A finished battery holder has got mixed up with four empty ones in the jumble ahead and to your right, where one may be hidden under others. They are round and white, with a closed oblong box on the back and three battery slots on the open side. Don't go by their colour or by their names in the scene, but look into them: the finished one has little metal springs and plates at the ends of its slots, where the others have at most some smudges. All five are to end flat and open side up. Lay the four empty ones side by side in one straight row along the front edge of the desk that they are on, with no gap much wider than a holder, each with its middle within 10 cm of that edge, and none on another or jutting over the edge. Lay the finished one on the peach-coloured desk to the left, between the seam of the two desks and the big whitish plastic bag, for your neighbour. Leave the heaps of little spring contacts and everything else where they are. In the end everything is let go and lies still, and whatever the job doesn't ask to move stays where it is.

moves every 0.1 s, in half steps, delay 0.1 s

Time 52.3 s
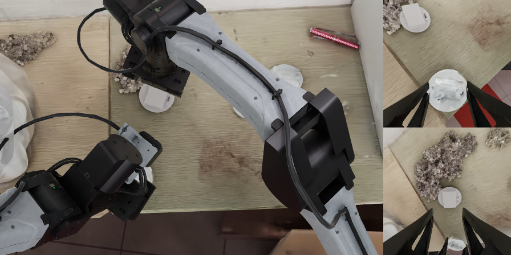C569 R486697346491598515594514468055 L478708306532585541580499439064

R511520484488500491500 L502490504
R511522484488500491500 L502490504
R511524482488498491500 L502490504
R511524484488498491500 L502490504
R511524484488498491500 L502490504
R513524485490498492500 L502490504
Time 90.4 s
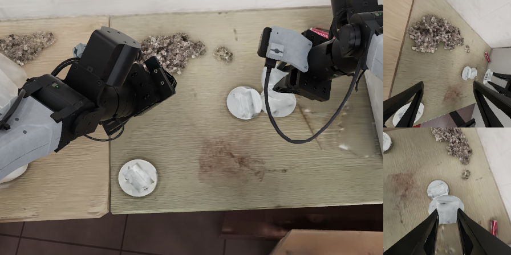C569 R537693345447583520522491597036 L486689337545578543576441528091

R435430521554510587490 L611442525512548406500
R443426521552508580490 L591460516510548406500
R449422520551506574490 L580460510510550404500
R457418520547504568490 L570452507514548407500
R461416516547504562490 L562442505518546409500
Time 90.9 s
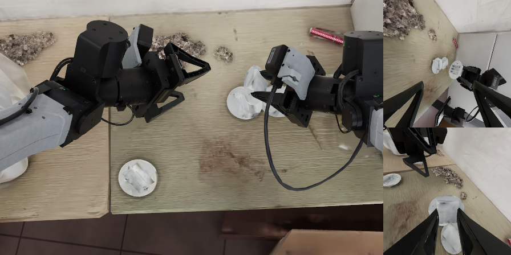C569 R528690342422547541538485591036 L503687341585543529541410515091

R463416510545502558490 L546434500521540423500
R468426505544502554490 L530432495523534437500
R470440499536500546490 L514432493522524455500
R476444495532500539490 L506436496521516469500
R486444497529500527490 L502448500519510481500
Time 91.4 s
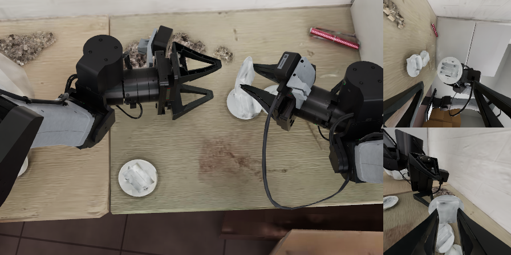C569 R523684342415515551549483586036 L511685341599509515508401510091

R492454500523500517490 L500464502515508487500
R496468500518500511490 L498476506512506491500
R498484498512500507490 L498480506510506492500
R498492498508500504490 L498482508510504494500
R498498498506500504490 L498484508510504494500
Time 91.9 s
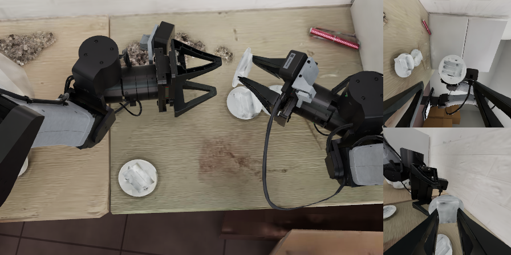C569 R522677343415503552550479584036 L512682340599504512503400507091

L498484508510504494500
R498502498 L498484508510504494500
R498504498 L498484508510504494500
R496506498 L498484510510502494500
R496506498 L498484510510502494500
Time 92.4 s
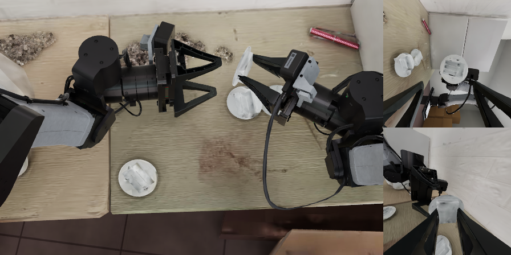C569 R522677343415502552550479584036 L512681340599504512503400507091

R498506496 L498486508510502494500
R498506496 L500492506508502496500
R498504498 L500492506506502496500
R498506498 L500494506506502496500
R498506498 L500494506506502496500
R498506498 L500494506506502496500
R498506498 L500494506506502496500
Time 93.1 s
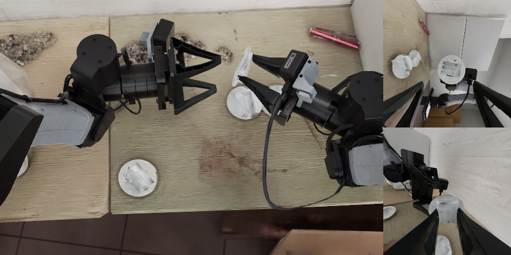C569 R522677343415502552550479584036 L512680341599503512502400505091

R498506498 L500494506506502496500
R498504496 L500496504
R498496498 L500496504
R498492498 L500496504
R498492500 L500496504
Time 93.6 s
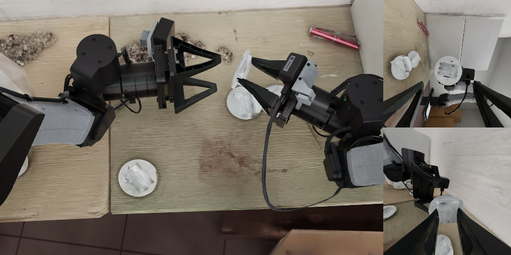C569 R522678342414502552550480584036 L512680341599502512501400504091

R498494500 L500496504
R500496500 L500496504
L498496502
R500496500 L498498502
hold
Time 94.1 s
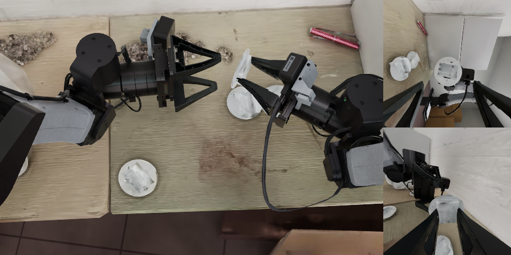C569 R522678342414501552550479584036 L512679342599501511501400503091

hold
hold
hold
hold
hold
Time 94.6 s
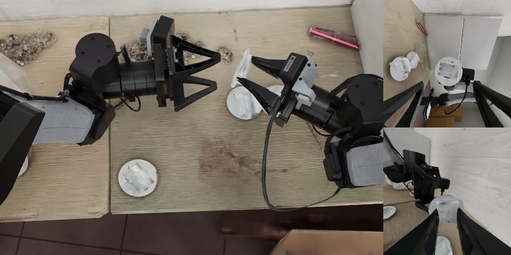C569 R522677342414501552550478584036 L512679342599501511500400502091

hold
L518506505496500496500
R500500500 L538510508494500492500
R500498500 L550512508492498490500
L554512504491498488500
L550500500492498490500
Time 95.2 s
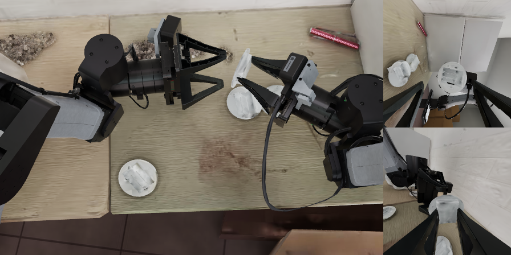C569 R522677342414500552550478584036 L515682344599498511497400505091

L542492504496498490500
L532494505494496496500
L528502505492496500500
L522494499496496500500
L516486497502498500500
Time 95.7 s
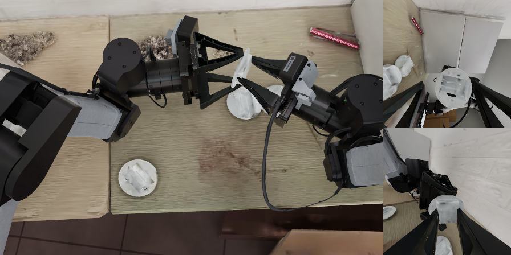C569 R522677342414500552550478584036 L522681345599494511493400507091

L512490497
L508492498
L508492496
L508494496
L508494496
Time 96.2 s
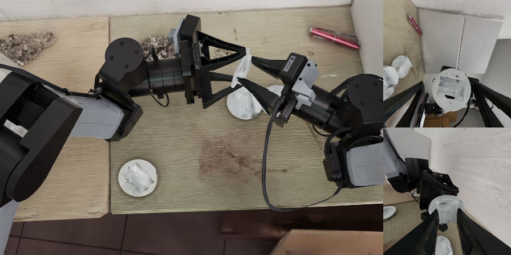C569 R522677342414501552550479584036 L523681345599493511492401507091

L508494496
R502496500 L508494496
R502496500 L508494496
R500496500 L508492496
R500496500 L506490496
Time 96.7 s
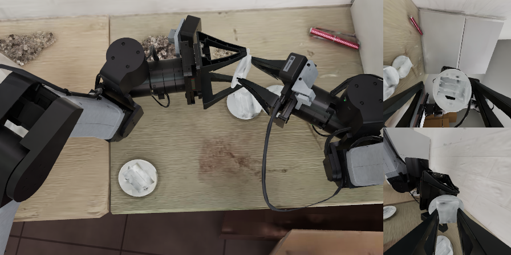C569 R522678342414501552550479584036 L523681345599494511493400507091

R502496500 L502488498
R502496500 L500486500
R500496500 L500486500
R502496500 L500484500
R502496500 L504478496
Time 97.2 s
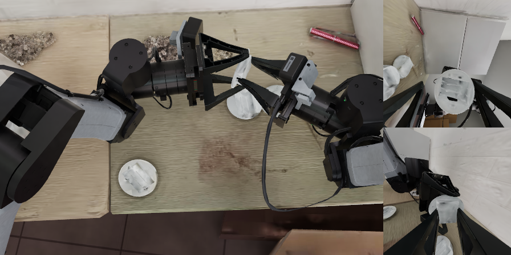C569 R522678342414501552550479584036 L524682344599495511494400508091

R502496500 L510470492
R502496500 L512466493
R502496500 L514466493
R500496500 L508476496502498498464
R500496500 L504484500502498498464
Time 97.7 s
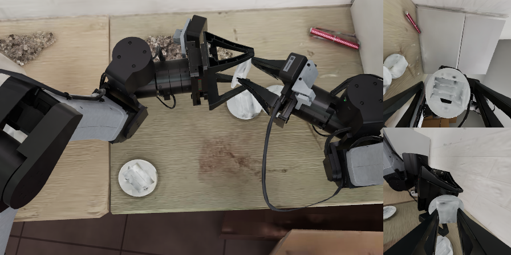C569 R522677342414501552550479584036 L525679343599495511494400507083

L500488502500498498480
L500486502502498496491
L500486502502498496491
L500486502502498496491
R500500500500500500519 L500486502
R500500500500500500519 L500486502
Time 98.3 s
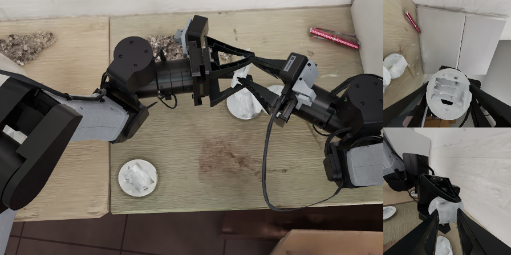C569 R522677342414500552550478584038 L526679343599495512494400508064

R500500500500500500513 L500486500
L500488498
L500488496
L500490496
R514502493498498494500 L472506501506504506490
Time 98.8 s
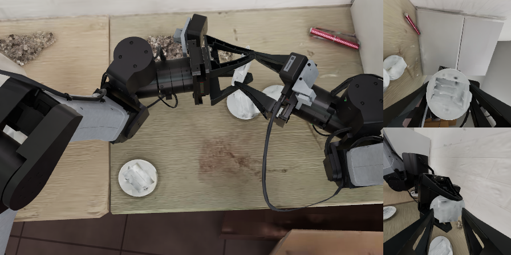C569 R522677342414501552550479584053 L526678344599494513493401508064

R529506485497496488500 L444522503509506514490
R533510483495492476500 L437534483523510533490
R531520485492488466500 L433546469532510551490
R521532487486484459500 L448552444539514564490
R514536493484482455500 L459560426543516572490
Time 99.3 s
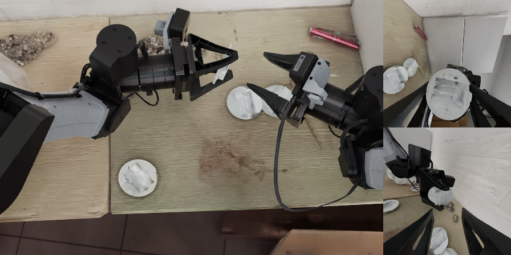C569 R527675341414510551547474584053 L517678344599506514507400494064

R514546491480480449500 L460580414541518578490
R517554487476478445500 L460600410538516584490
R521558483475476437500 L454610410536514586490
R525562481473476429500 L448608412538512588490
R529570479468474418500 L442598415538510588490
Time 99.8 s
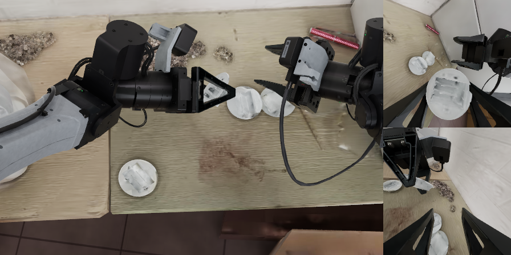C569 R529676344418539541528465589053 L513681331590541515544419462064

R529582475464474412500 L439590421540510586490
R531586467460472408500 L435586425542510586490
R536582464460470406500 L431586429542508586490
R543576468462472404500 L429598433544506586490
R549572470462472404500 L427606437544504586490
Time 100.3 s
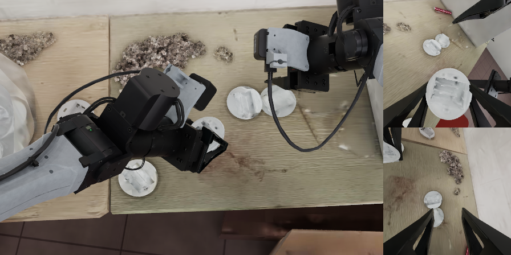C569 R532683346445580524498470595053 L508689316565571527568461438064

R553574470464472402500 L434614459535502570490
R555576472464472402500 L441614479524498553490
R553580470468478418500 L452584500513496533490
R551580472473482435500 L466560508505496520490
R543558474478490457500 L478538505501498512490
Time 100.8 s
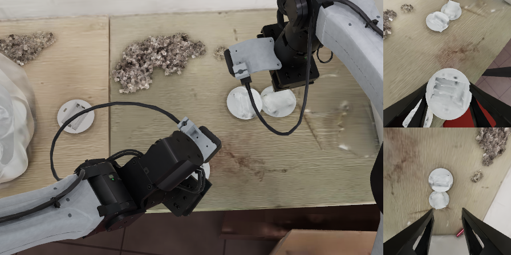C569 R536694346491599507472491596053 L501703307542582540573496432064

R531534481485492473500 L484530501500498510490
R521520485489494485500 L482534497498500510490
R513516487488496489500 L480534495495500512490
R509516486488496493500 L482536495496500510490
R507516486488496493500 L480536493493500512490
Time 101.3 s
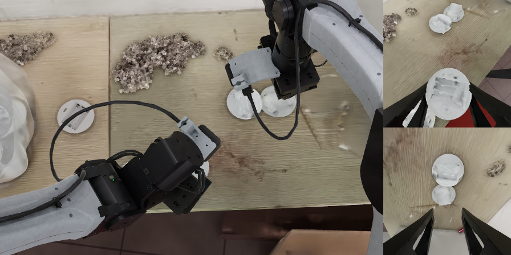C569 R540698345503600504469497595053 L501703309541581542574498432064

R507516486488496495500 L480536493494500510490
R507516486488496495500 L480536493493500512490
R507516484488496495500 L480536493493500512490
R505516484488496495500 L482536491493500512490
R505516484488496495500 L480536493493500512490
R507516484488496495500 L480536493493500512490
R507516486488496495500 L480538493493500512490
R500500500500500500500 L500500500500500500490
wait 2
R502502496
R502502492
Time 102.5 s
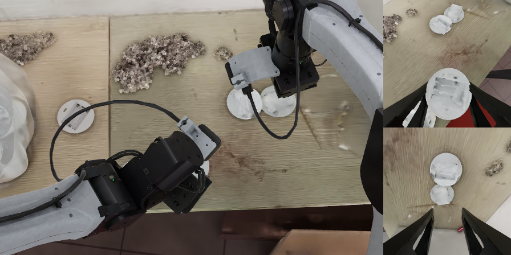C569 R540698346504600506469496595053 L501703309541580543574498432064

R502502492
R502502492
R502502492
R502502492
R502502492
R502502492
R502502494
R502500494
R502500494
R502500496
R502500496
R502500496
R502500496
R502500496
R500500496
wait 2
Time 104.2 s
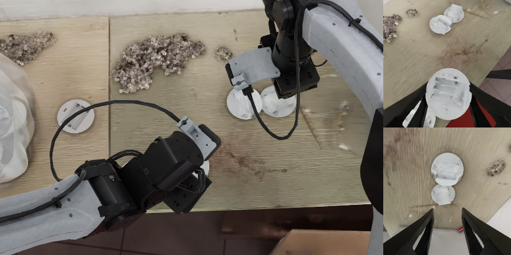C569 R540698345504600505469497595053 L501703309541580543574498432064

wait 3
R502528496496496500500 L496522498498500504490
R504554492492490500500 L494540498496500508490
R504574490490488500500 L490554496494500510490
R500580496492488502500 L488564495493500512490
R498576506494490502500 L490556496496500508490
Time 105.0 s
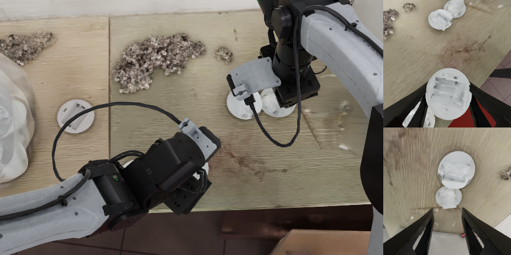C569 R542703342505600501466501594053 L501706309539582542574499432064

R496570508496494502500 L492548496496500506490
R496558510 L492540498
R498550508 L494536498
R498544508 L492534498498500504490
R498542506 L492532496
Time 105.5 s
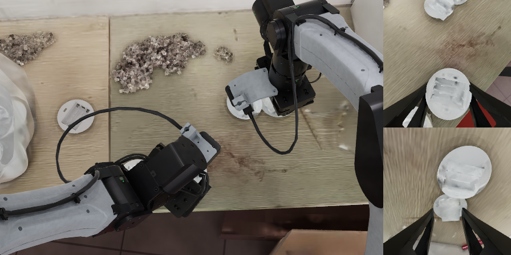C569 R542711342506600500463502593053 L501711308537584540574500432064

R498538504 L492528496498500506518
R500532502 L492524496498500504518
R500528502 L492524498498500504513
R500528502 L492522498
R500528502 L492522496
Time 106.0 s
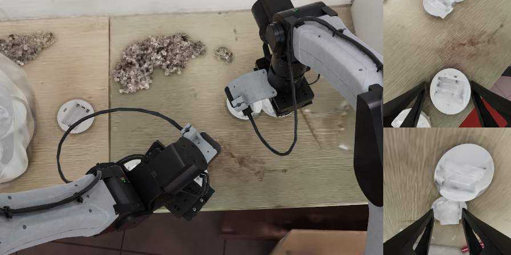C569 R541712343505600500463502593053 L501712309537584540574500432081

R500528500 L490522496
R500518498 L490494496498500502500
R500508494 L492464494500500500500
R500508494 L488448489
R500508494 L488434489
R500508494 L494452492
R500508494 L494480492
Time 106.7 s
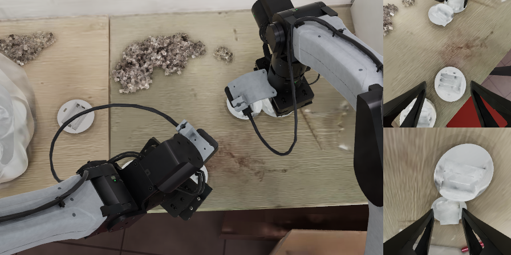C569 R541712343505600501463501593053 L500704308538583541574499432081

R500508494 L492504492
R500508494 L492508494
R500508496 L496504498
R500508496 L498504498
R500508496
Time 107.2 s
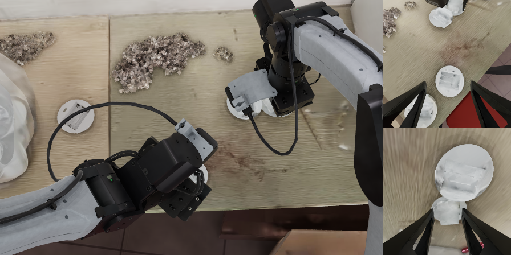C569 R541712343504600500463502593053 L499703307538583540573500432081

R500508496
R500508496
R500508496
R500508496
R500508496
R500508496
R500506496
R500508496
R500506498498500498470
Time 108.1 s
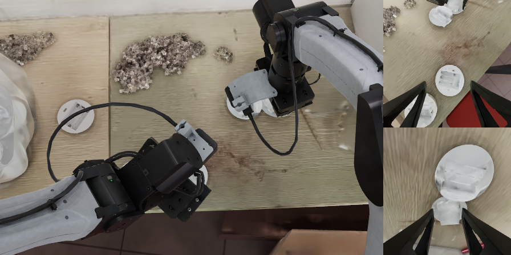C569 R541712343504600500463502593053 L499703307537584540573500432081

R500506498498500498470
R502506496498500498485
R502506496498500498490
R502506496498500498490
R502506496498500498490
R508490496
R516474499
R520460497
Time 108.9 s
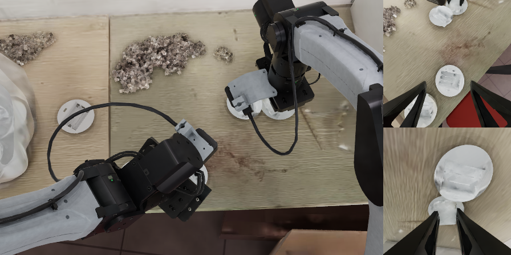C569 R541712343504600500463502593034 L499703307537584540574500432081

R520446501
R510448510
R501454518510498500490
R499462516510498502490
R497464518512500503490
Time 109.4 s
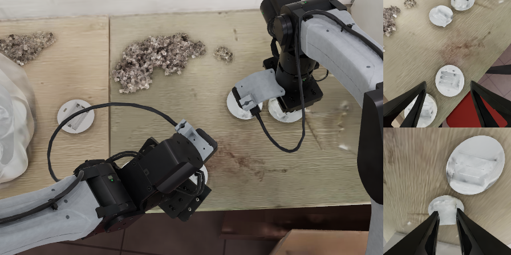C569 R544710340506600494463508593034 L499703307537584540574500432081

R497464520512500503490
R497464522514500503490
R497466522514500503490
R497466522514500503490
R497464522514500503490
R495466522514500503490
R497466522514500503490
R497466522514500503490
R497466522514500503490
R500500500500500500490
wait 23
R496474502502502508490 L498480504494498492500
R490450502503504516490 L496462508487498483500
R476432505512512541490 L503448524472494463511
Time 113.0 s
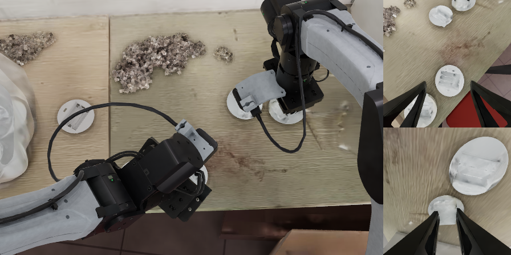C569 R545709339505600492463510592034 L499703307538584539574499432081

R463414512521518561490 L506438542461492442511
R451416512527522577490 L516438551453492428506
R443432513528522585490 L526440545450494420500
R433446517528522591490 L540438540450498416500
R429446525528524593490 L548440542448500414500
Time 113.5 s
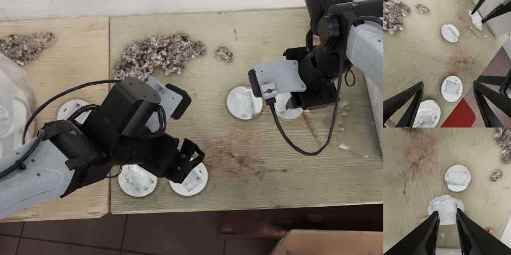C569 R541698337469595502476490597034 L497696318560576526575460447091

R426436533532524596490 L546440544448500412500
R428424539536524596490 L542434546450500410500
R430418539538524596490 L540424548452498410500
R436412541538524594490 L536418550454498410500
R444410542538520586490 L534418552456500412500
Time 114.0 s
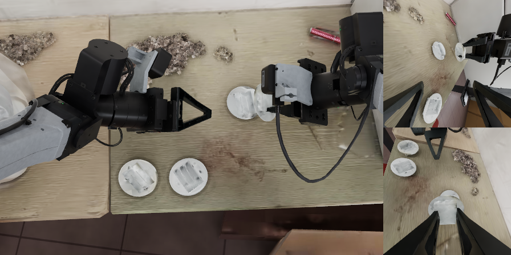C569 R532694336428567520504476597034 L503691329588546513547415476091

R452406544539518578490 L532418553458500414500
R460404544539516568490 L534424550469502429500
R464402538537514564490 L536422548481502441500
R467404533537512560490 L525422529496504460500
R469412527535512558490 L510434510503504472500
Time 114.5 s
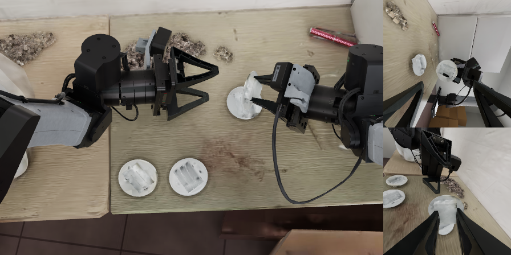C569 R526688340413531539531472591034 L510687341599511513510401504091

R471426519530508549490 L498456496505506484500
R475426513530508543490 L496474492504506490500
R483428511529506531490 L496484492504506494500
R492436510525506521490 L496488492506504496500
R496448508521504513490 L496490494506504496500
